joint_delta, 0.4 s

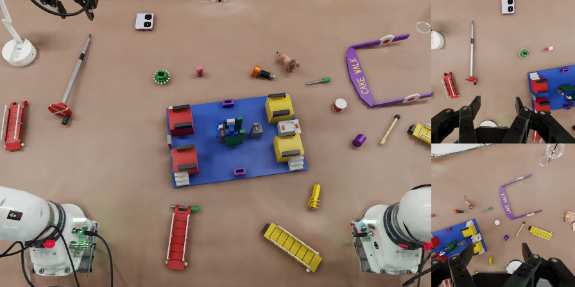R joints -1 -3 -1 -83 3 79 8, 520 -527 533, -3 4 -100, -15 -99 -4, 85. L joints -12 -10 -7 -105 1 94 -17, 475 373 439, -4 4 -100, -5 -100 -3, 63. Camera -94 15 1027, 35 1 -94, 1 -100 -1

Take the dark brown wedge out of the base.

L476464466419479557423495
